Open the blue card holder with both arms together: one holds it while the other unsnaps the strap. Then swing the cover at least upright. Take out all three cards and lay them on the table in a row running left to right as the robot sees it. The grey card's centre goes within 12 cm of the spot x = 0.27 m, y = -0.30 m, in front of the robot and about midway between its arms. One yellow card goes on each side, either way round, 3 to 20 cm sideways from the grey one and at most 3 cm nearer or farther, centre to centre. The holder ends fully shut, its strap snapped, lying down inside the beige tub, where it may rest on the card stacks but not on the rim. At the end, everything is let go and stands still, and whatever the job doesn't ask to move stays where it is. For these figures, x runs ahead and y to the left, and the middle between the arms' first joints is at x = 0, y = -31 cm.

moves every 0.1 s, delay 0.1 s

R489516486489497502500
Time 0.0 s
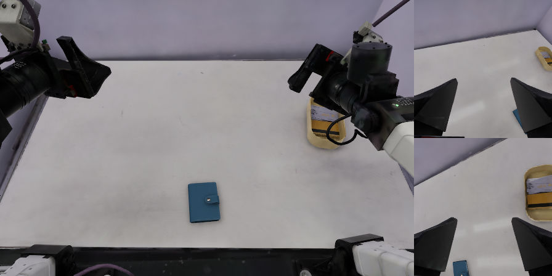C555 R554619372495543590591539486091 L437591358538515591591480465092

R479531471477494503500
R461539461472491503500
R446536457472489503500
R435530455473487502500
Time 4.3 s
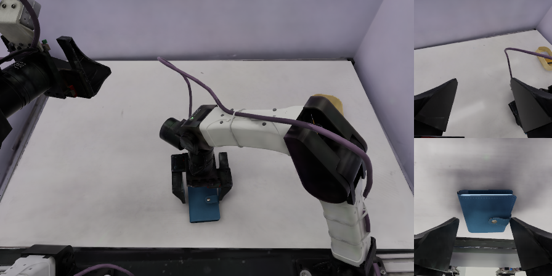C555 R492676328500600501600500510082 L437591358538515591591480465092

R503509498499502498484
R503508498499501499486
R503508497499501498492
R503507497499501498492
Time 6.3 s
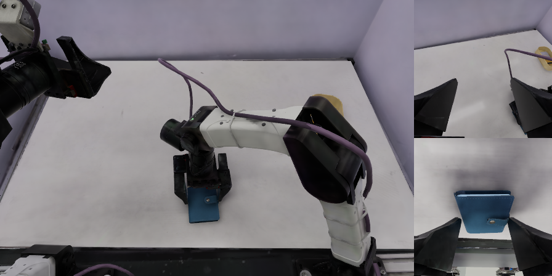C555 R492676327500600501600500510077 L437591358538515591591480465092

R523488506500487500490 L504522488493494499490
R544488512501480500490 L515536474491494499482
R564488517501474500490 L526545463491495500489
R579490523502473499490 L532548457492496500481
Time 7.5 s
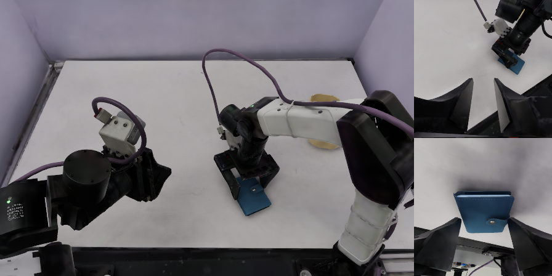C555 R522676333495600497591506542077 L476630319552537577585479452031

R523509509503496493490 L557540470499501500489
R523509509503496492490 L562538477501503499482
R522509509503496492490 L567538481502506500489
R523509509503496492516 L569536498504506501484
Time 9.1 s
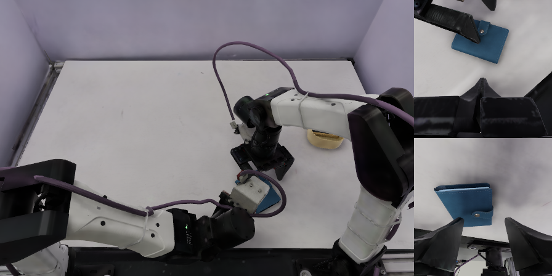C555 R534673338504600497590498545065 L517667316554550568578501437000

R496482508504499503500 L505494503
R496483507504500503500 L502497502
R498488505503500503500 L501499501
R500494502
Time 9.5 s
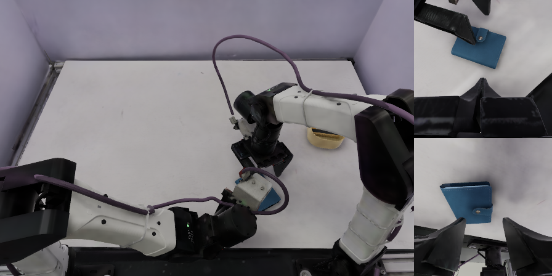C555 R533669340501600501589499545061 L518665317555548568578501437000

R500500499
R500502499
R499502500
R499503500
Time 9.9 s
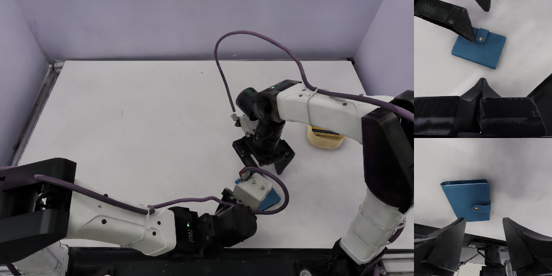C555 R534668340501600501589499545061 L518665317555548568578501437000

R499503500
R498502500
R499502500
R499502500
R499502500
R499502500
R496506501501500501500 L512502509
R494509503502499501500 L525503517
R495515501 L537509529500499499500
R497521498501498500500 L541512534500497498500
R500524494 L529515525500497497500
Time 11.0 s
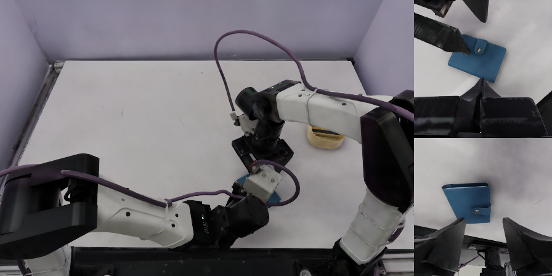C555 R533670341499600503589499545061 L527668325553547571580501440000

R502525491498497499500 L517515513500497496500
R503521492498497498500 L504517499500500499500
R502517493498498499500 L497518492499501501500
R502513492498498499500 L495519491
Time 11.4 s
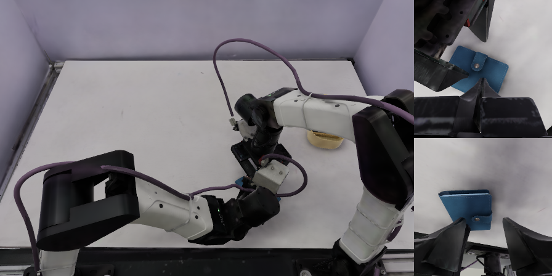C555 R533674341500600502589499546061 L531672329552546572582499442000

R503512490497499498500 L492518492499501503500
R503511490497499498500 L491518493498501504500
R503510490497499498500 L491518493498501505500
R503509490497499498500 L491518493498501505500
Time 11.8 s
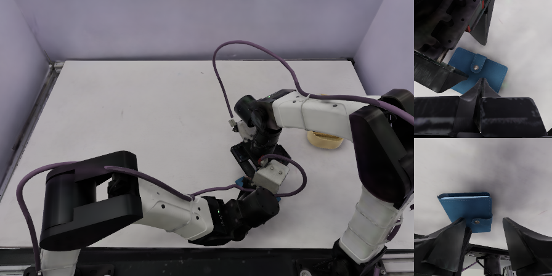C555 R533675341500600502589499546061 L531672329552545573582498442000

R503508491498499498500 L491518493498501505500
R503508491498499498500 L491518493498501505500
R503508491498499498500 L491518493498501506500
R503507492 L491517494498501506500
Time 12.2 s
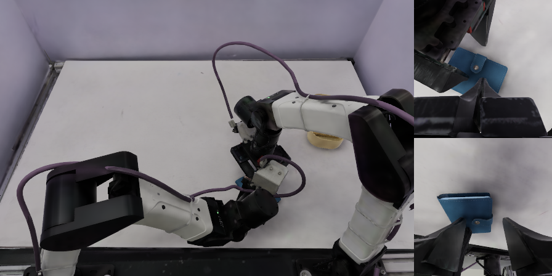C555 R533676340500600502588499547061 L531672329553543573582498443000

R502505495 L491517494498501506500
R502505494 L492516494497501506500
R502504494 L492514494497502506500
R503504494 L492514494497502506500
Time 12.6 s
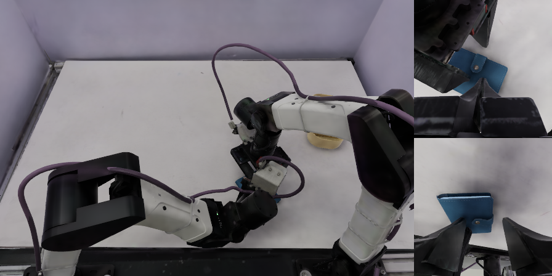C555 R533676340500600502588499547061 L531672329553543574582497443000

R503504494 L492514495498502507500
R503504494 L492514495498501507500
R503504494 L492514495498501507500
R503504494 L492514495498501506500
R503504494 L492513495498502507500
R503504494 L492514495498502507500
R503504494 L492513495498502507500
R503504494 L492514495498502507500
R503504494 L492513495498502507500
R504502494497499498500 L492513495498502507500
R506500493497498498500 L492513495498502507500
R510500497498498498500 L492514495498502507500
R513500501 L492513495498502507500
R516499502 L492513495498502507500
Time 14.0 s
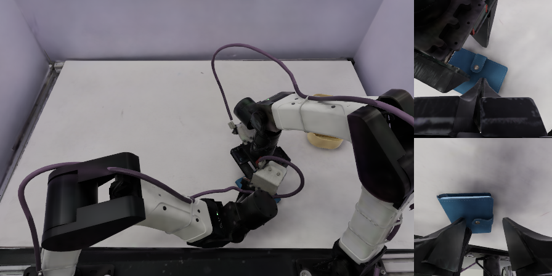C555 R533676340500600502588499548061 L531672329552543574582497443000

R517499501 L492514495498502507500
R517498501498501498500 L492514495498502507500
R517496500499501497500 L492514495498502507500
R516494500499501496500 L492514495498502507500
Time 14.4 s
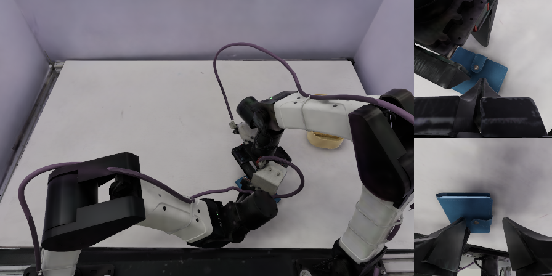C555 R534676340497600500588502548061 L531672329552542574582497443000

R515492500499500496500 L492514495498502507500
R516490500499500496500 L492514495498502507500
R517487500499500496500 L492514495498502507500
R519484501499500495500 L492514495498502507500
R521481502499499495500 L492514495498502507500
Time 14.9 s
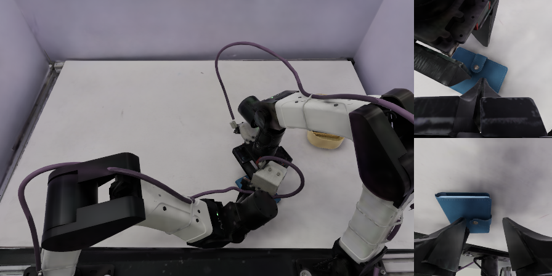C555 R534676340497600499587503548061 L531672329552542574582497443000

R523479504500499495500 L492512497497503509500
R525476506500499496500 L491509498497503511500
R523477507500500497500 L492501499497503511500
R521477508501500498500 L492493499497502509500
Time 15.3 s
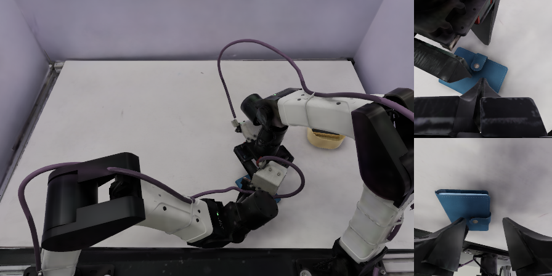C555 R535674340494600497587507548061 L531672329552543574582498443000

R518477509501500499500 L492486499497502508500
R515477511502500501500 L493480500498502506500
R510476513503501503500 L495474501499501504500
R505476515503501505500 L499469504
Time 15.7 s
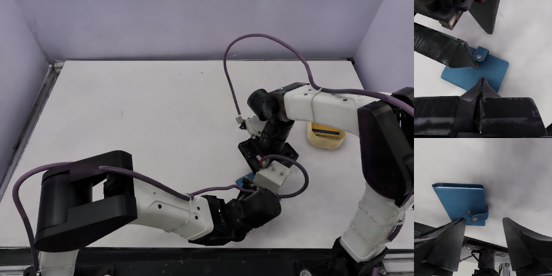C555 R538672341493600494588509547061 L529672327550550571581502441000

R497476516504501507500 L503466505501500498500
R490476517505501510500 L508463506502501495500
R486478515505502512500 L509462507502502492500
R485479513504502513500 L510461508502504491500
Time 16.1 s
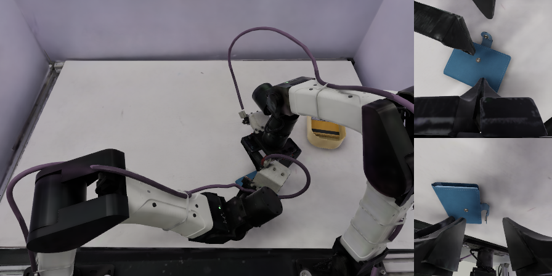C555 R537670343489599495587512547061 L527672326548554569580505440000

R484481515505502513492 L506461510503505490500
R482482517506502514492 L502463511503507490500
R483485518507501514491 L500463513503507489500
R484488519507501514495 L499463516504507489500
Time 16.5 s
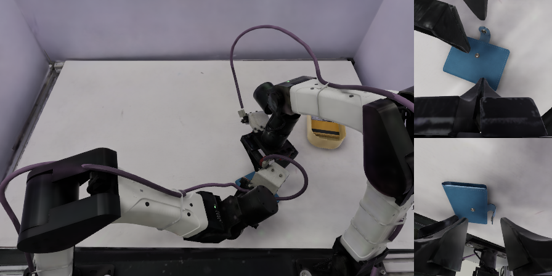C555 R534670342482598493587520546053 L525672325552556564576503435000

R487492518507501514493 L498463518505507489500
R490496515506501513500 L497463520506507489500
R494500511505501511493 L496463521507506489500
R496503507504501510500 L504455522508506485500
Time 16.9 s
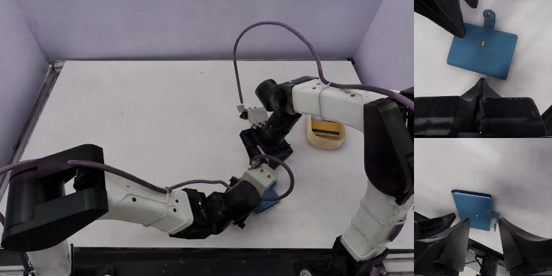C555 R532671345473596496585526546045 L518676325555561558571503430000

R498503507504501507493 L507450523509507483500
R498503508504501506500 L507450523510507483500
R498503509504501505500 L506451524510507483500
R498504509503501504500 L505451524511506483500
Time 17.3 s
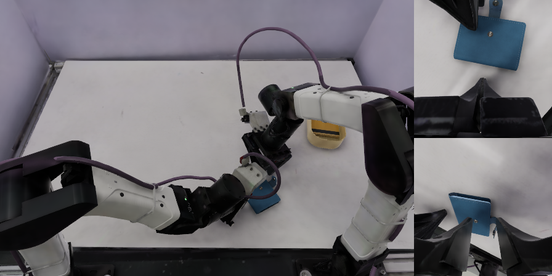C555 R532674345470595496584528546038 L514676326559561553566501425000

R499505507502501504500 L507451523511506483500
R499505506502501503500 L509451523511505483500
R500504504501501503500 L510453523511503484500
R500502503500501502500 L509456524511501485500
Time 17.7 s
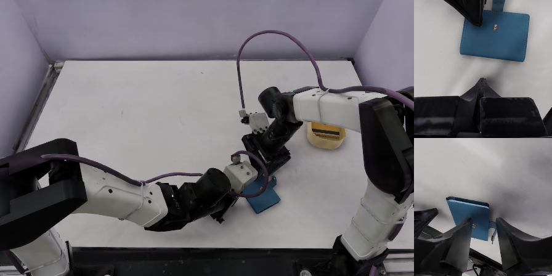C555 R532676345470595497584528546038 L511676326564560549561499421000

R500499504 L511455524511499486500
R500498504 L512455523511498486500
R500497505501501503500 L513455523511498486500
R500497505501501503500 L513455523511497486500
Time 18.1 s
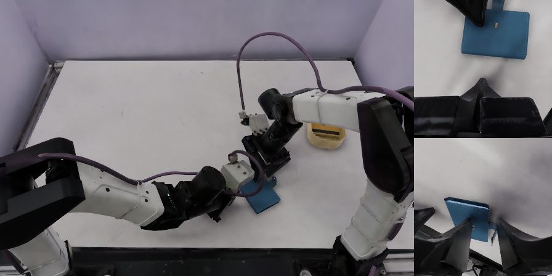C555 R532677345470595497584528546038 L510676327565559548560499420000

R500497505501501503500 L513456523510497487500
R499498504 L513455523510497487500
R499498503 L514456521510497487500
R498498502 L516458517509498487500
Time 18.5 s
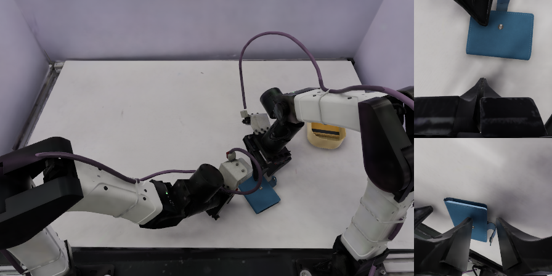C555 R532677345469595497584529545038 L509673330565557550561500421000

R499498501 L517467511508499488500
L515476509505499491500
L513484507504499493500
L510488504502500495500
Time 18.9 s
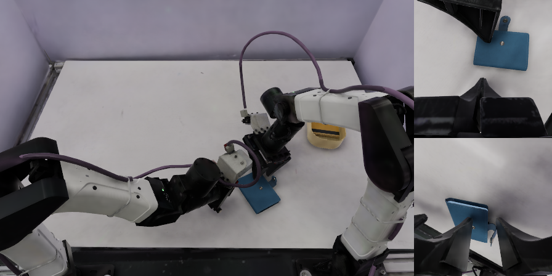C555 R532677345468595497584530545038 L512667332568549554562501421000

L506494502501500497500
L502500500
L501503499
L500503499
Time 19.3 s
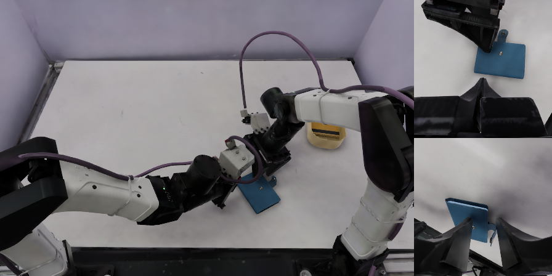C555 R532677345468595497584530545038 L513664333570546555562500421000

L500504498
L499504498
L499505498
L499505498
L499505498
L499505498
L499504499
L502499501502500495500
L506494503506500488500
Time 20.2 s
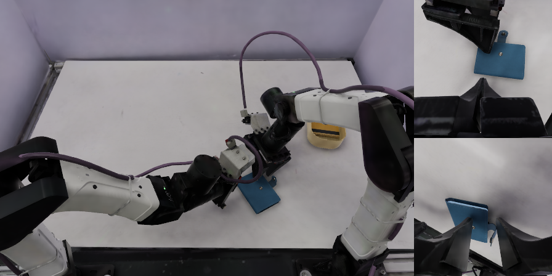C555 R532677345468595497584530545038 L514664333570546555562500421000

L502504500503500493500
L495518496500500500500
L493520496498500504500
L493518497498500503500
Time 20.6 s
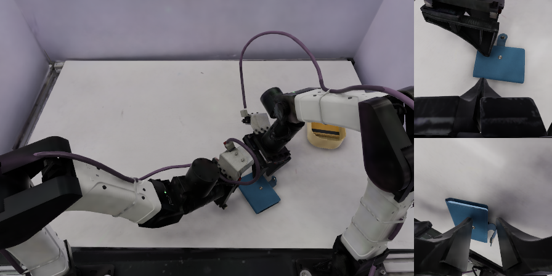C555 R532677345468595497584530545038 L515666334572542556562499421000

L493517498498500503500
L494515498498500503500
L495513497
L496512497
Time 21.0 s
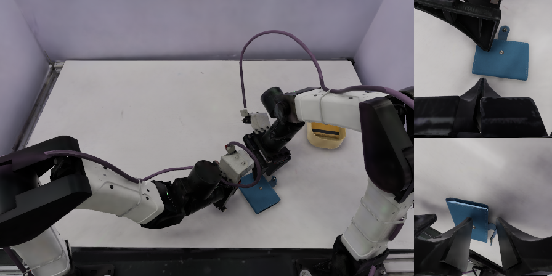C555 R532676345468595498584530545038 L514670333570545555562500421000

L496510497
L497509497499500501500
L497506497
L497504498
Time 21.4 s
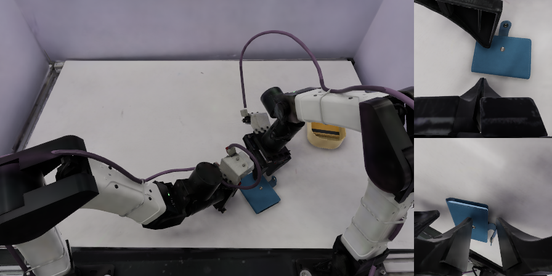C555 R532676345468595498584530545038 L514672333570546555562500421000

L496504499
L496504499
L497503498
L497504498
L497504498
L497503498
L498502499
